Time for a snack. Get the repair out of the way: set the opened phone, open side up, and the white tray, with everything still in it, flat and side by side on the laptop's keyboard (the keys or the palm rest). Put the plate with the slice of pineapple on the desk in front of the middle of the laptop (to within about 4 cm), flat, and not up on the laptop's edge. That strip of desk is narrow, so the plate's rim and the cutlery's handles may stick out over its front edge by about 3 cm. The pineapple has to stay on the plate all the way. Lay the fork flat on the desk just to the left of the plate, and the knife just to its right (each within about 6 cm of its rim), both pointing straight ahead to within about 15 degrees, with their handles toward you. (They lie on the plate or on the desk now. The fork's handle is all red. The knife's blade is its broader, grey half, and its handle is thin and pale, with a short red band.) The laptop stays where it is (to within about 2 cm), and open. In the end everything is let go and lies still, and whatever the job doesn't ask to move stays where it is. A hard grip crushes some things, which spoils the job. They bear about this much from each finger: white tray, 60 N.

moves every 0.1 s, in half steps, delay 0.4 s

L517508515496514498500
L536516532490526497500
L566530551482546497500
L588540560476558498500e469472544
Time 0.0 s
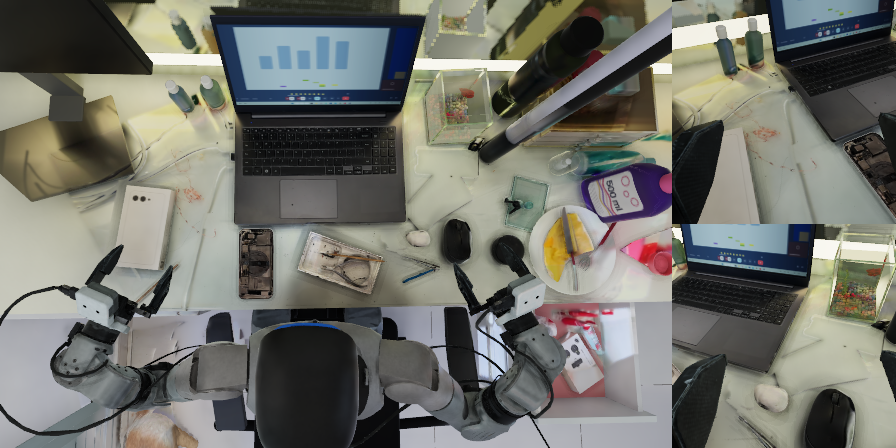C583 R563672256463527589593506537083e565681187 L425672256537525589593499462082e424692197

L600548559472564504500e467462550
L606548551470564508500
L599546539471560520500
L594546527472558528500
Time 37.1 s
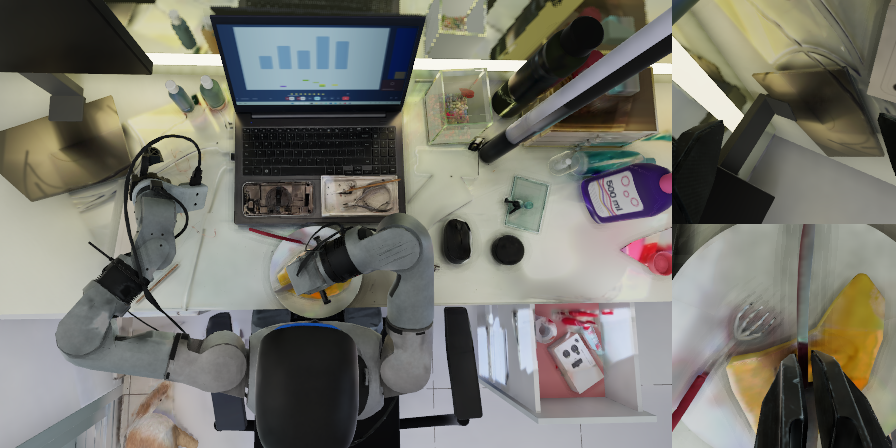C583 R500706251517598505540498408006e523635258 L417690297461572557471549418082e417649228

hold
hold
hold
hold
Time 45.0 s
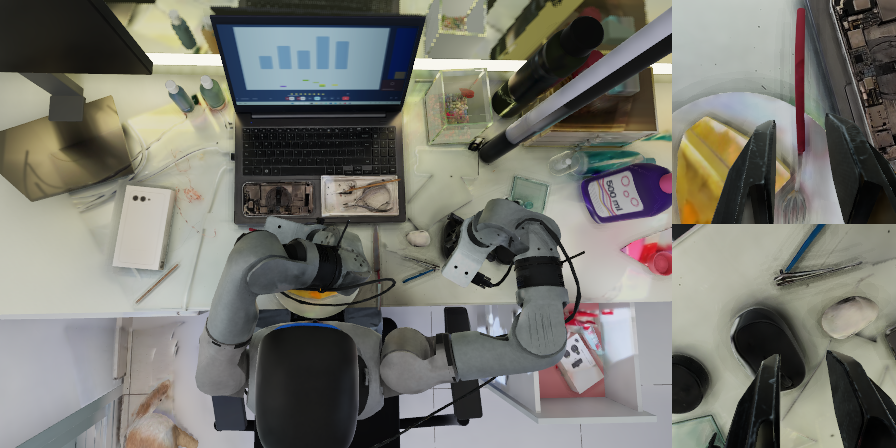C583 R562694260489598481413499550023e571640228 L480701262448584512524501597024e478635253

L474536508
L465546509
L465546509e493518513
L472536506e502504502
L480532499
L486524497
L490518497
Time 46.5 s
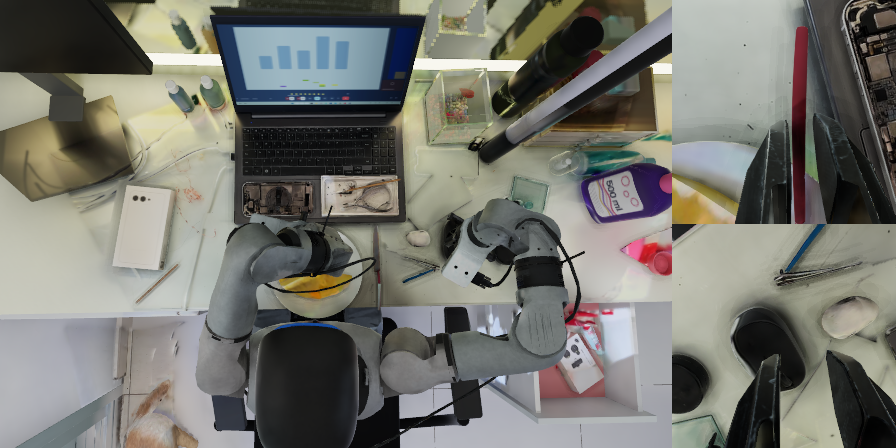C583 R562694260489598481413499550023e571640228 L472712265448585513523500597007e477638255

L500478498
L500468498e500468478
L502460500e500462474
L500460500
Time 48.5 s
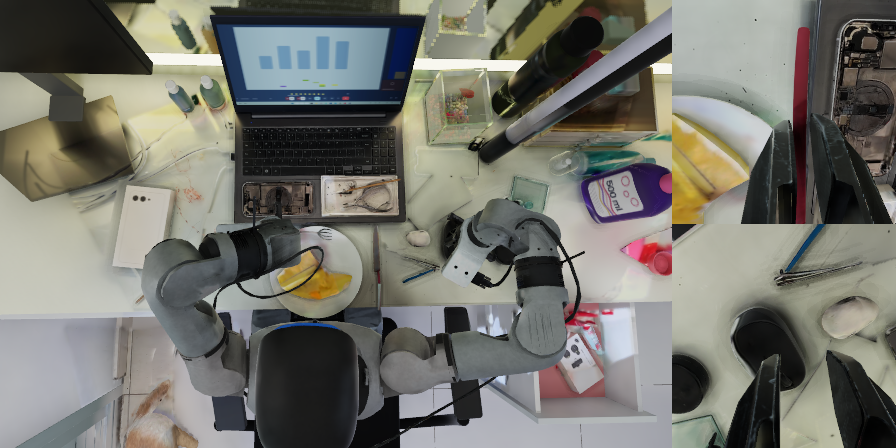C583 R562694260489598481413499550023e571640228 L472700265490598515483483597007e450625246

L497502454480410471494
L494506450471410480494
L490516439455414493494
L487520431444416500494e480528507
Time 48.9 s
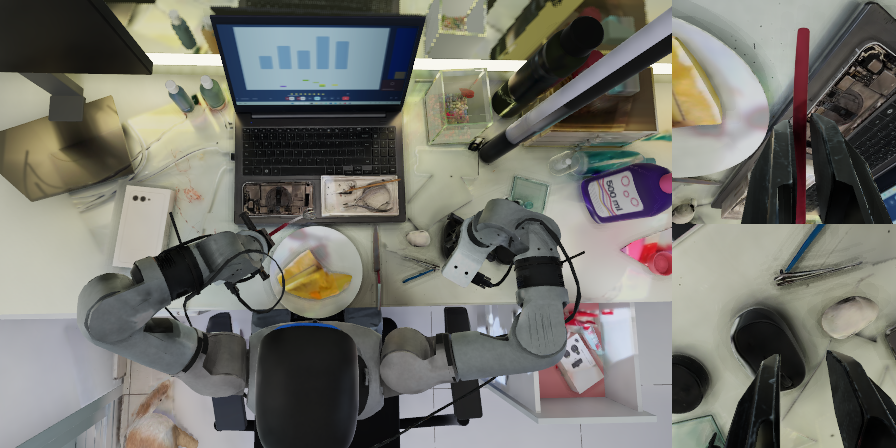C583 R562694260489598481413499550023e571640228 L472697261511597523433490574007e435626237

L484530419429426511494e490532531
L488532411423436515494
L491532424435456517494
L489538435445466514494e501538538
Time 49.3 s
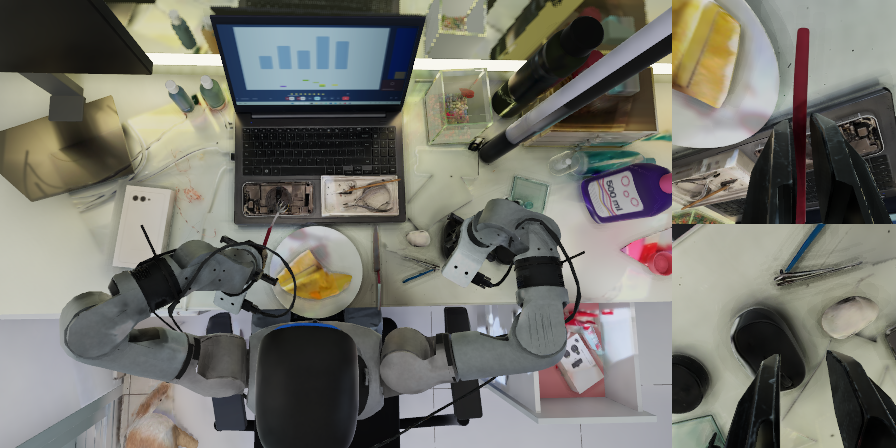C583 R562694260489598481413499550023e571640228 L470698253508599508405505531007e429629235

L495540458467482508494e492546533
L503536484486492503494
L506534502
L504540500
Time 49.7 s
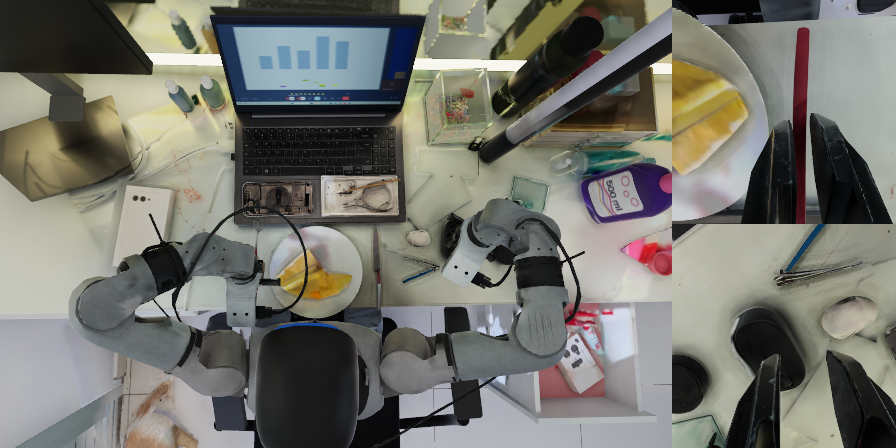C583 R562694260489598481413499550023e571640228 L467707239502594467400500495007e429636241

L504534500
L504528500e497530512
L504518498e494526506
L506512500
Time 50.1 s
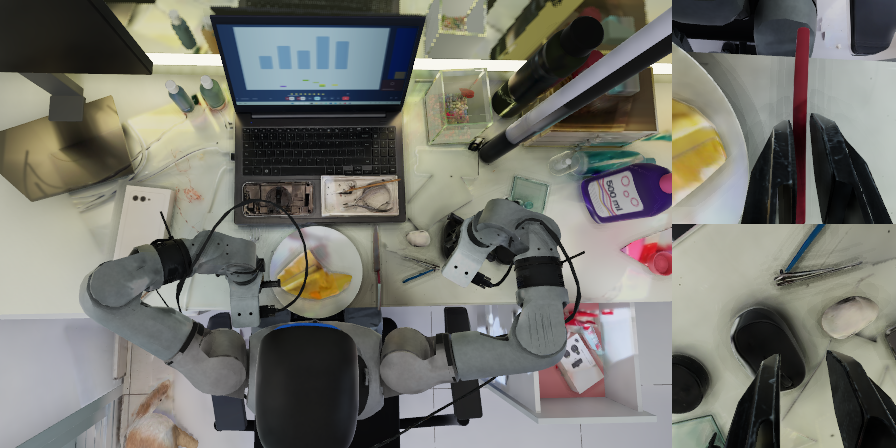C583 R562694260489598481413499550023e571640228 L467713238501593464400499493007e428642245

L506504502
L506502498
L506498496498502498516
L504498494498502498516
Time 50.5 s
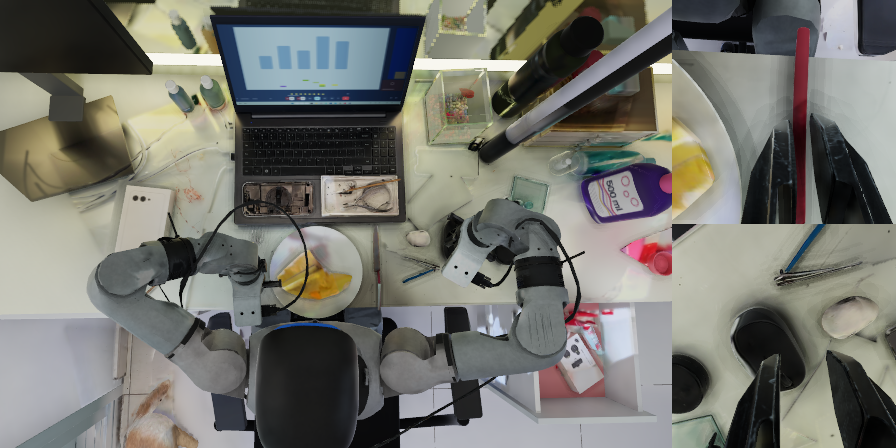C583 R562694260489598481413499550023e571640228 L467717239502594465400499493007e428644247

L504498494498502498512
L504500494
L504500494
L502500496
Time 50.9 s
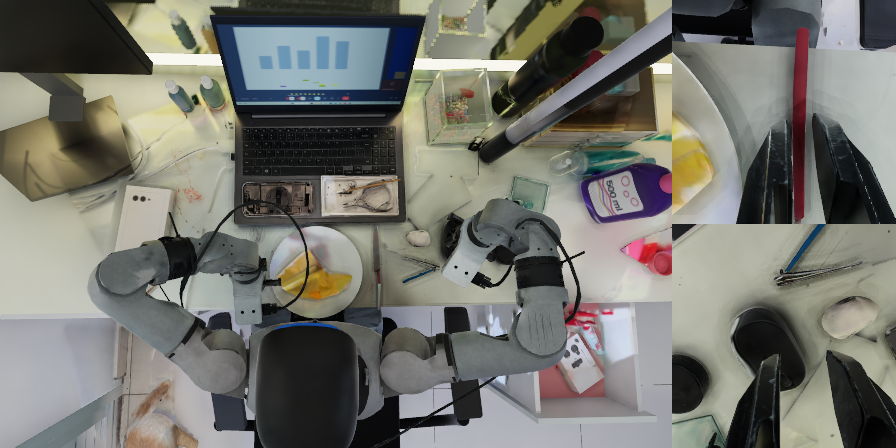C583 R562694260489598481413499550023e571640228 L467717239502594466400499493021e428645247

hold
hold
hold
hold
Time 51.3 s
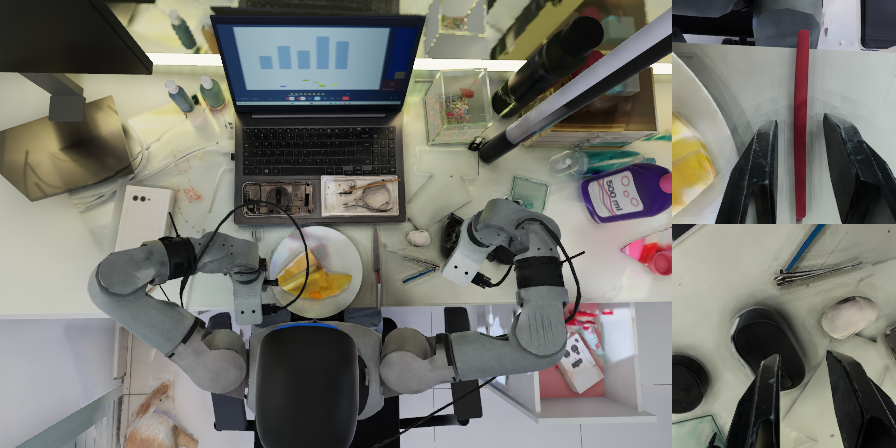C583 R562694260489598481413499550023e571640228 L467717239502594465400499493022e428645247

hold
L500488504
L501476508
L498434524504506500500
L495402538510512497500
L468404552514518495500
L442426556514522493500e469502456
L408456563510506497500e467520462
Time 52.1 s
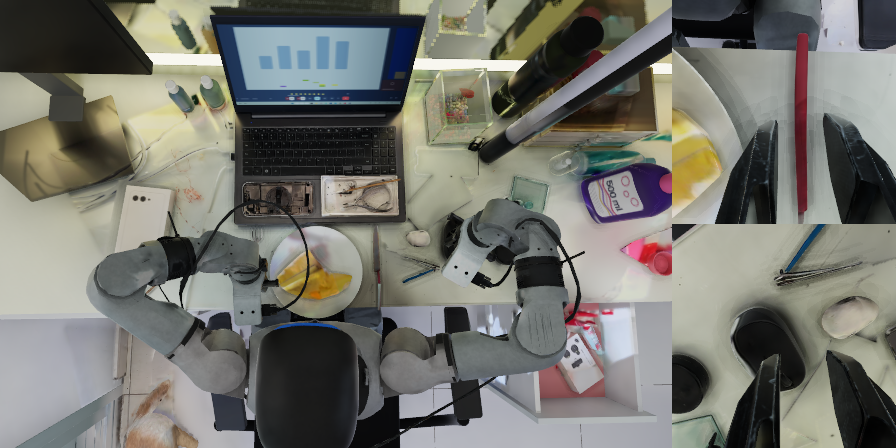C583 R562694260489598481413499550023e571640228 L467710241501595467400499496022e427642244

L392472564504492500500
L399482549500480502500
L414484534496474504500
L453490517498480502500
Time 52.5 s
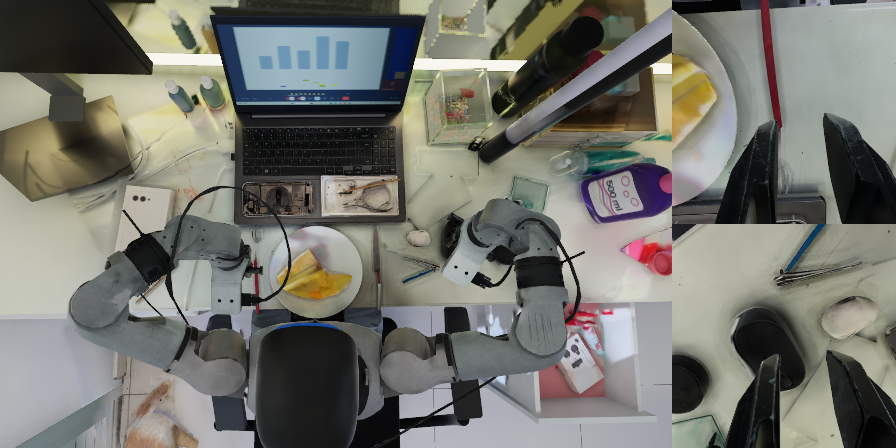C583 R562694260489598481413499550023e571640228 L458699250501596474400502504022e424640238

L481494509500490500500
L498496504
L500498502
hold
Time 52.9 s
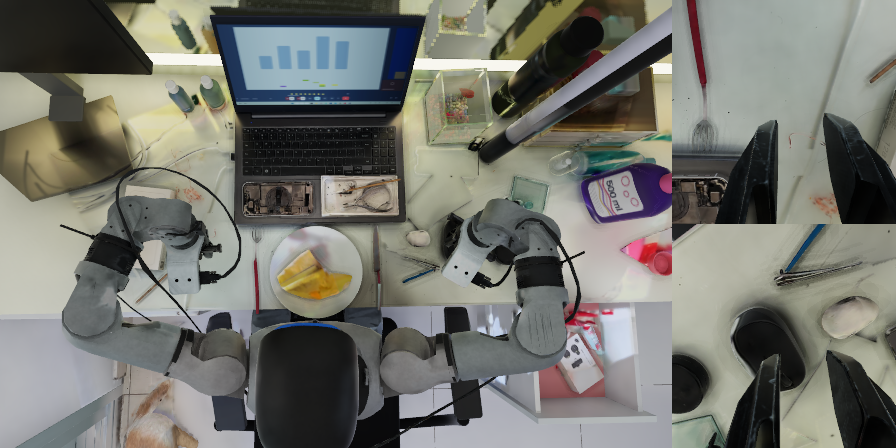C583 R562694260489598481413499550023e571640228 L442696257501596472400498492022e421643235

hold
hold
hold
hold
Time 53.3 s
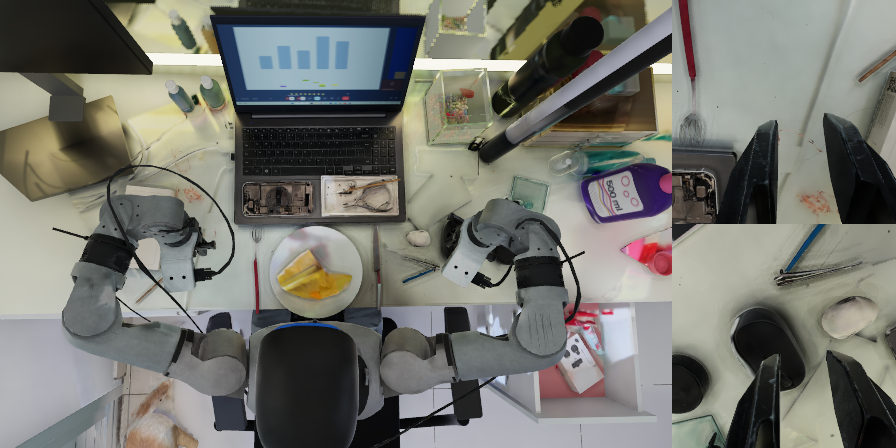C583 R562694260489598481413499550023e571640228 L442696257501596472400499491022e421643235

hold
hold
hold
hold
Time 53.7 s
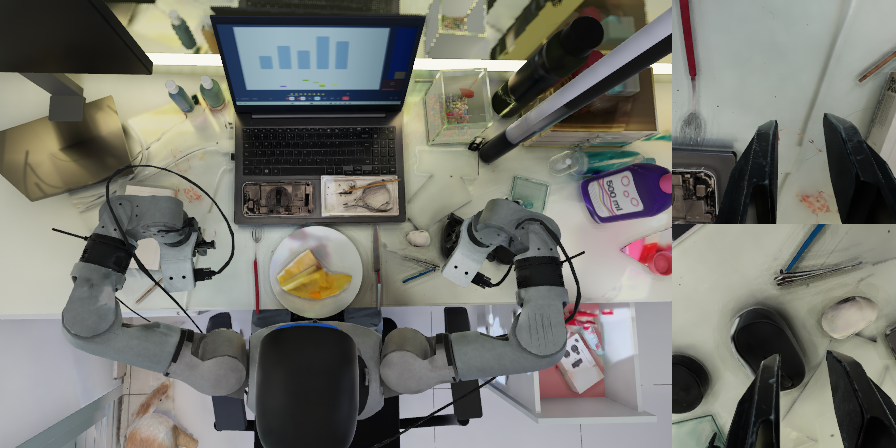C583 R562694260489598481413499550023e571640228 L442696257502596473400499490022e421643235

hold
hold
hold
hold
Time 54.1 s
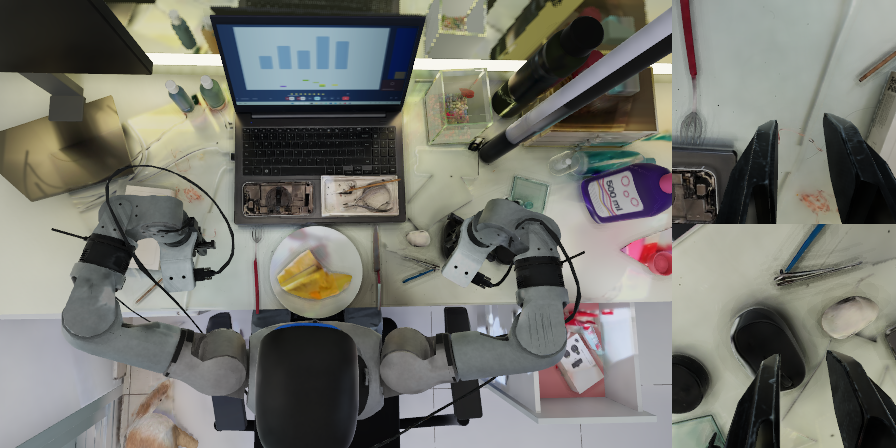C583 R562694260489598481413499550023e571640228 L442696257502596473400499490022e421643235

hold
hold
hold
hold
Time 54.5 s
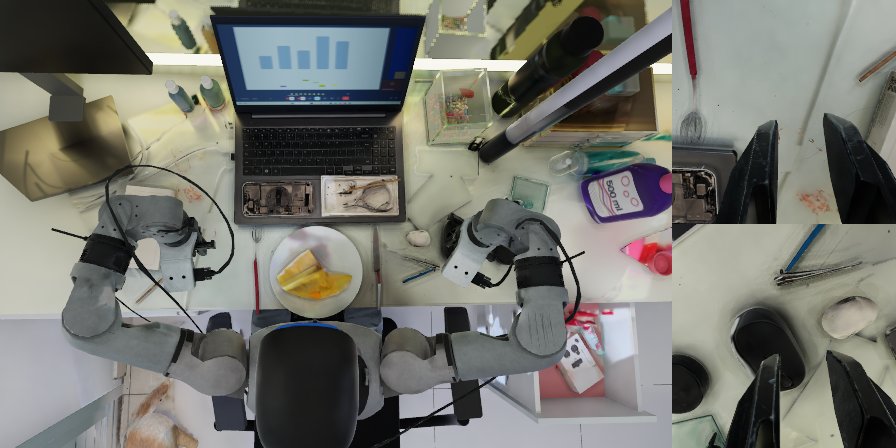C583 R562694260489598481413499550023e571640228 L442696257502596473400499490022e421643235

done
